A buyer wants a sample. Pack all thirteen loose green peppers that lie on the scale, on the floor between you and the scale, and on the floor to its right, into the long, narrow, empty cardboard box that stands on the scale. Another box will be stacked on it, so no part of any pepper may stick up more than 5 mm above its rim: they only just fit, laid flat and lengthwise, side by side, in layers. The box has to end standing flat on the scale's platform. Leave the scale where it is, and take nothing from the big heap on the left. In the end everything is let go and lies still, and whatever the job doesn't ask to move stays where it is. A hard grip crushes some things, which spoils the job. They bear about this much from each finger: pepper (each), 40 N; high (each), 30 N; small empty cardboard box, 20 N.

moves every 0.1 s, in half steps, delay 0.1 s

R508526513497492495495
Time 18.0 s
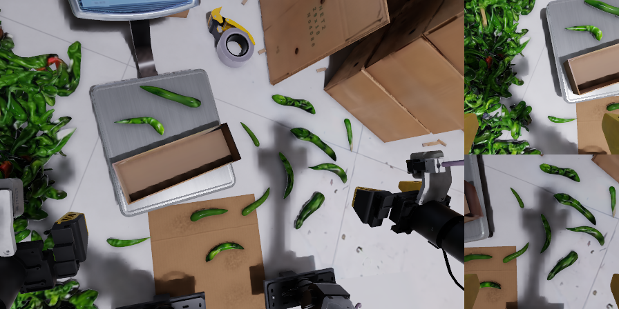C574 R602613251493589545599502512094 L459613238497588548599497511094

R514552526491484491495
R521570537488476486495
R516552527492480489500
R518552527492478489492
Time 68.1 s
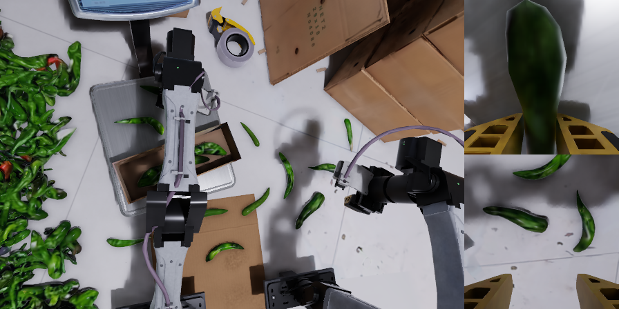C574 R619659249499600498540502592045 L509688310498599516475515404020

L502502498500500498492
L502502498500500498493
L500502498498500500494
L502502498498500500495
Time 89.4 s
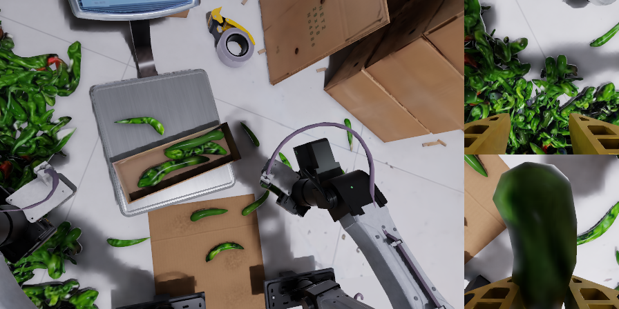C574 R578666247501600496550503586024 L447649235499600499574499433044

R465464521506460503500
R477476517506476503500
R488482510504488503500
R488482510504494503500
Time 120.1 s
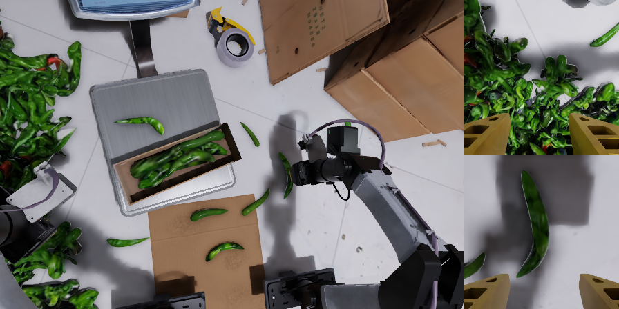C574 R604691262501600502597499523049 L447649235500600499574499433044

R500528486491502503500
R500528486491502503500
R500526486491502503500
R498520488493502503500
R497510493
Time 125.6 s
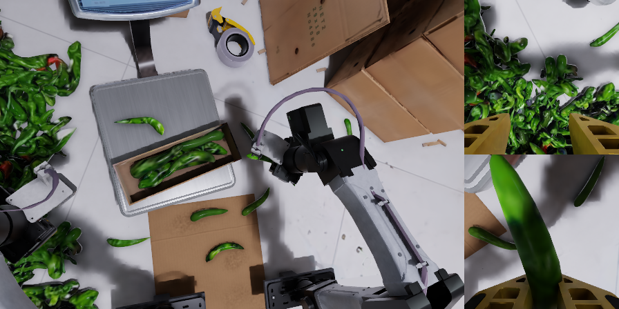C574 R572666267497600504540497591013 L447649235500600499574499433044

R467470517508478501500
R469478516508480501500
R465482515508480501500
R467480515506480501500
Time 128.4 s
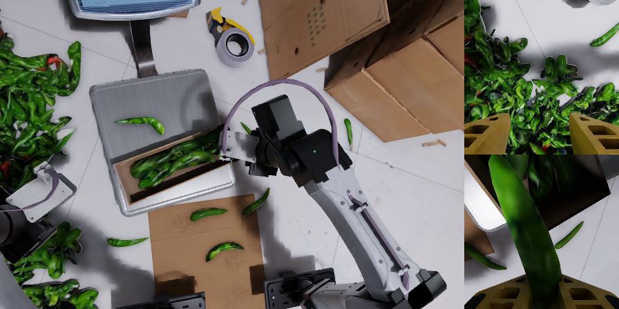C574 R551659272493599513509487599013 L447649235500600499574499433044

R418502520512474502500
R418506522514474502500
R418512522514472502500
R426516519512474500500
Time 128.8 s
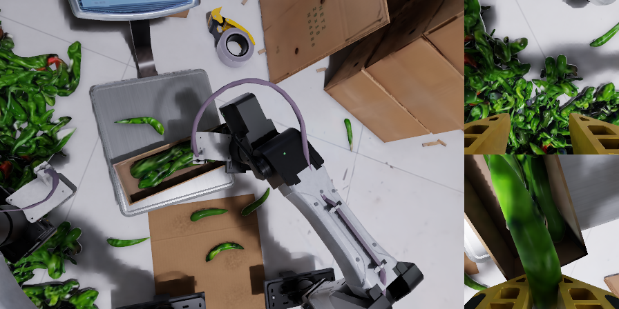C574 R536659275488597520494480598013 L447649235500600499574499433044

R451540515514470500500
R474562510518466499500
R500578498509476495500
R519578481498484490500
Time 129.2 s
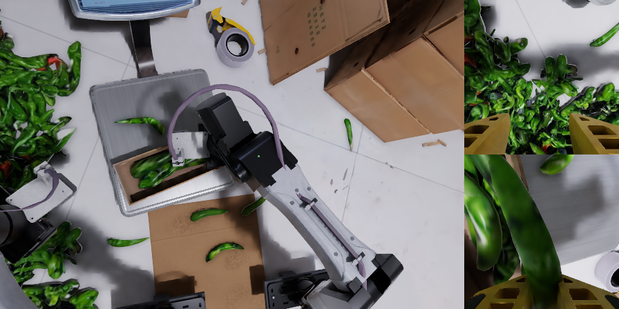C574 R526664279481594528480468593013 L447649235500600499574499433044

R512554486499492494500
R510548487
R512546486
R512544486495500495500
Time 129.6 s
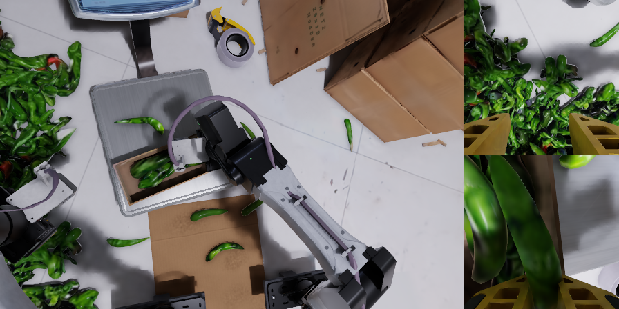C574 R527671279481594529476467591013 L447649235500600499574499433044

R512542486494500497500
R512542486494500497500
R513538484493500495514
R512532486493500495508
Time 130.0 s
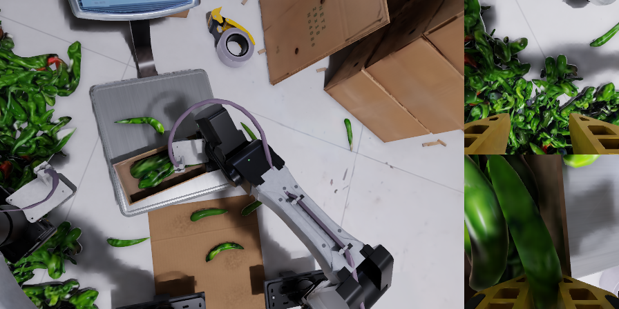C574 R527673279481594530476466591016 L447649235500600499574499433044

R512530488493500495500
R512530488493500495500
R510530487493500495500
R510530487493500495500
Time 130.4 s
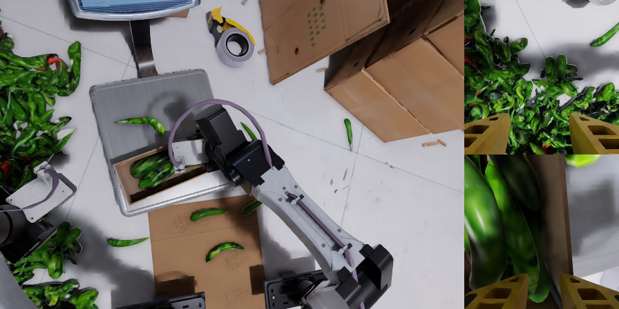C574 R527674278481594529475467591022 L447649235500600499574499433044

R510524489
R503490496
R497458504
R492416511
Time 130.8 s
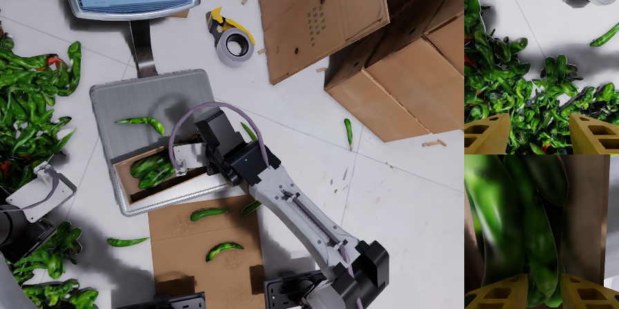C574 R529677275485596524474473593022 L447649235500600499574499433044

R482378524509500507500
R482398526513500510500
R485430522513500510500
R490454513509500507500
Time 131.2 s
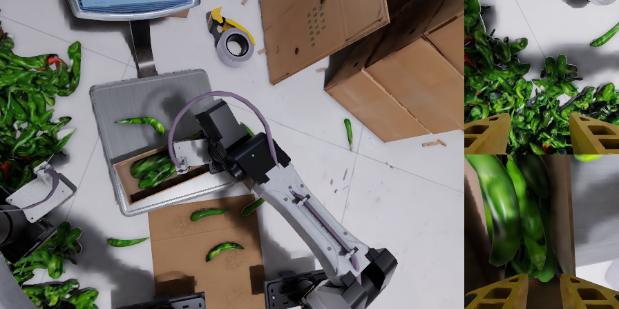C574 R529668276486596523474474593022 L447649235500600499574499433044

R490454513509500507500
R490454513509500509500
R490454515509500509500
R490460511509500507500
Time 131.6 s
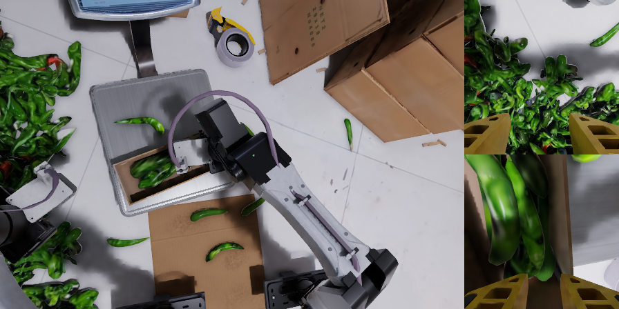C574 R528667277485596523474473593022 L447649235500600499574499433044

R495468507507500507500
R498476502505500505500
R498480502
R498488502
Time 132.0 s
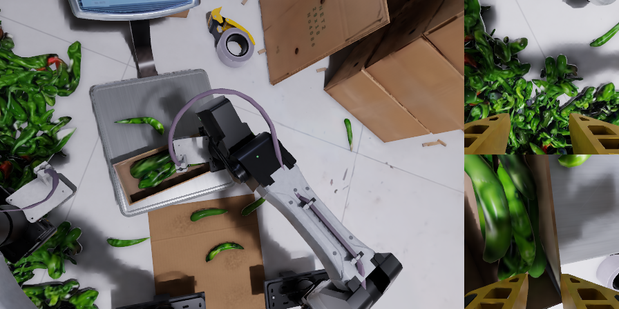C574 R528663278483595526474470592022 L447649235500600499574499433044

R498496502
hold
hold
R525500494496506501500 L531500498502506502500
R551500485492512501500 L559500497503512505500
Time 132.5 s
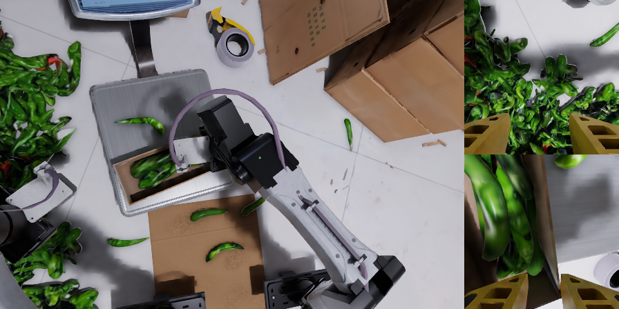C574 R527662278483595527474469592022 L447649235500600499574499433044

R573502474490518501500 L586496493503518507500
R568512476488516498500 L571486496505514507500
R571522474484518498507 L567490496505512509500
R574530467480520497507 L570502494505512509500
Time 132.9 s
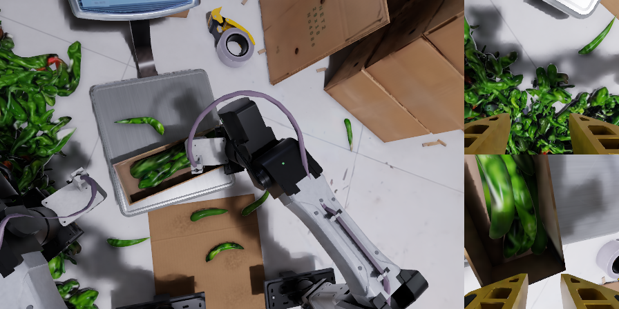C574 R535658276482594528480469593023 L458650235498600500568501427044

R587532462478524497500 L586508493503514509500
R571526468482520497500 L566502494503510509500
R570524468484520498505 L562510493503510509500
R572526462482520497505 L564522491502510510500
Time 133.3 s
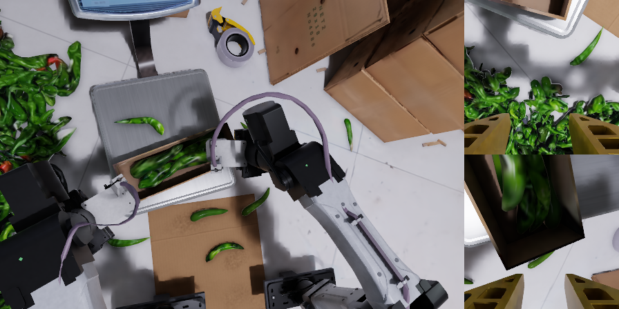C574 R546658274484596525488473596029 L470651234495600503561505421044

R585528458480522497500 L578530489502514510500
R568526466482518497500 L558520490503508509500
R566526465482518497505 L554520490503506509500
R570528462480520497505 L558528492503508509500
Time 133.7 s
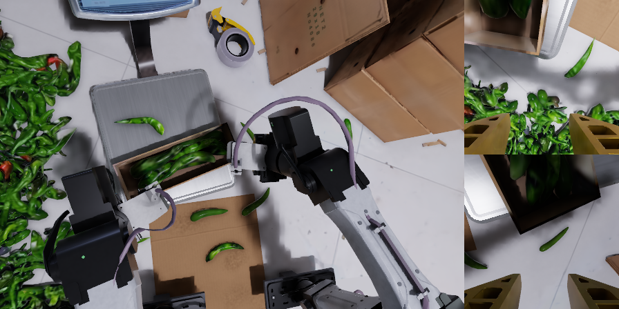C574 R556657271486596523497477597033 L482656234492600505554508416044

R583530458478522497500 L572536491502512510500
R566526465482518497500 L554528490503508509500
R564526463482518497505 L552528490503506509500
R569528460480518497505 L554534492502508510500
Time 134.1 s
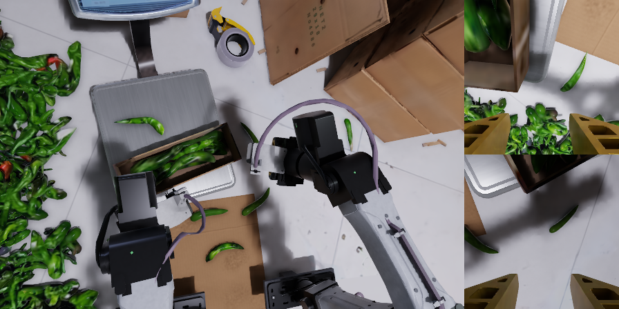C574 R567657268489597520506481598037 L493661234490599507546511412044

R581528456478522497500 L566542490502510510500
R564526463482516497500 L548532489502506510500
R560526462482514497505 L546530489502504510500
R565528459482514497505 L552534492504506511500
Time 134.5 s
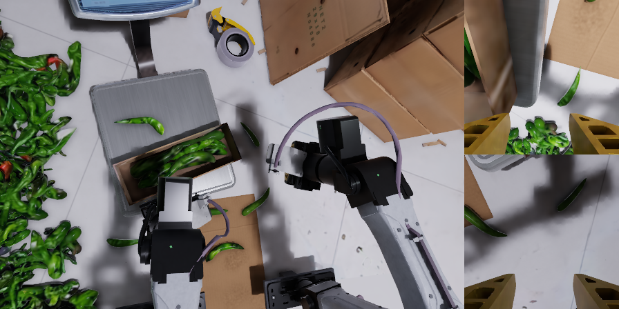C574 R577656265491598516516485598041 L503667233487599508538513408044

R578528455480518497500 L564542491504510511500
R560526461482514497500 L546536489502506510500
R559526460482512497500 L544540488500504512500
R565526457480514497500 L548546491498506512500
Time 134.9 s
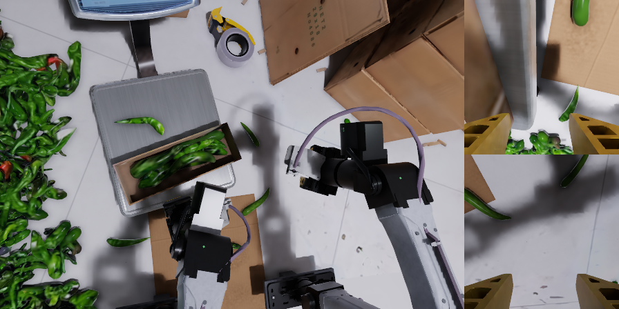C574 R588656262493599514525488596044 L513672233485598513530517406044

R578528453480518497500 L560554489498510514500
R559526460482512497500 L542544488498506512500
R557526460482512497500 L540544488500506512500
R563526457480514497500 L546546491502506512500
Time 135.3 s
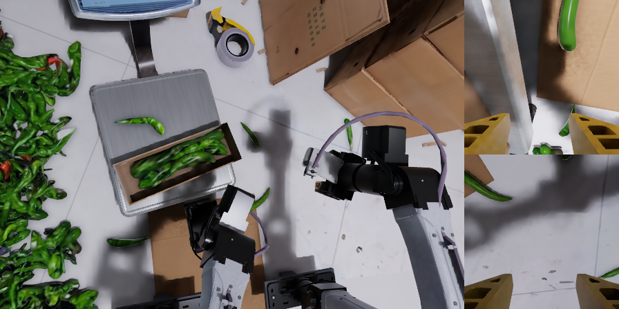C574 R598656259495599511533492594044 L523679232482597514522517404044

R573524456481516495500 L556552488500510514500
R560524461482512495500 L540542488500506514500
R552522463484510496500 L531534493500504512500
R546522464484508496500 L531528498504504511500
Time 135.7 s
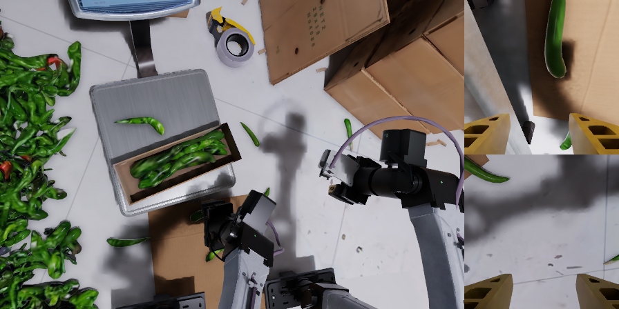C574 R608656256496600508541495591044 L532687231478597514514517402044

R543520466484508496500 L532524501505504509500
R537520467484508496500 L529518506505504507500
R533520471486506496500 L527512510507502505500
R528520476486506496500 L526508514508502503500
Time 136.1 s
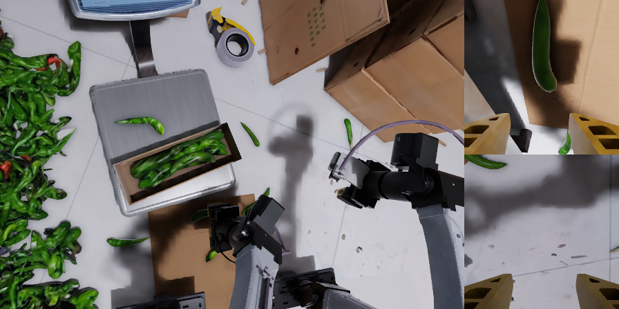C574 R614656254497600505546496589044 L536691229475596513510516402044

R526520476486504498500 L524504514508502503500
R524518475486504498500 L524504516508502503500
R524518477488504498500 L524504516508502503500
R523518481488504498500 L524504514508504503500
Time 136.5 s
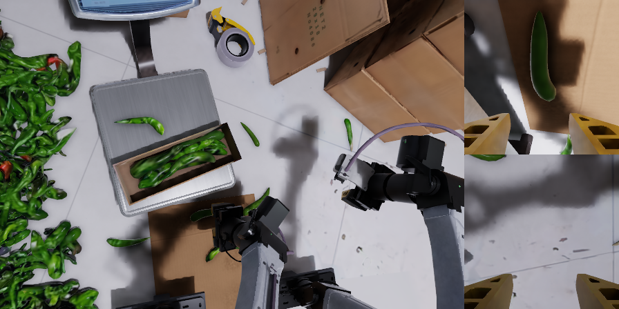C574 R617656252498600504548497588044 L539693229474596514508517402044

R519518483488504498500 L520502513508502503500
R513518484488502498500 L514498512508502503500
R510518485488502498500 L510496514508500501500
R510518485488502498500 L510496514506500501500
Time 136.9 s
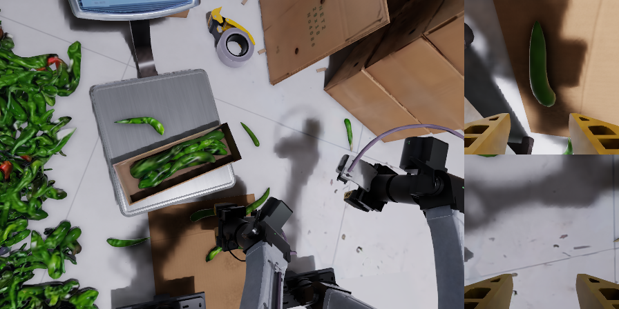C574 R619656252498600504549497587044 L541694229473595515507517402044

R508518485490502499500 L510496514506500501500
R508518485490502499500 L510496514506500501500
R506518487490500499500 L506496511
R504518488490500499500 L503498507
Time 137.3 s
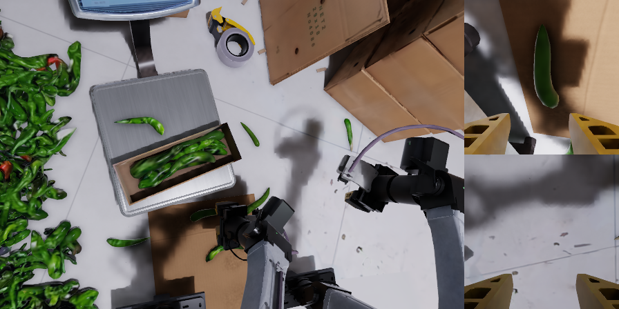C574 R619656251499600503549498587044 L542694230473595516507518402044

R501516492492500501500 L501500504
R501514494494500501500
R499508494
R499506494
